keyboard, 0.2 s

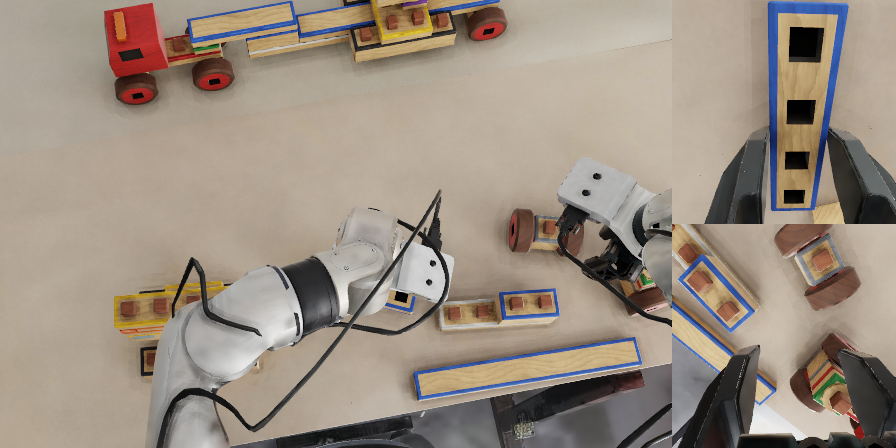R 277 810 238, -14 99 8, 58 1 82, 47. L 27 885 223, 1 100 0, -24 1 -97, 31. Camera 929, 0 95 32, 100 0 0

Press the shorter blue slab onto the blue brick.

L> r2 w1 x31
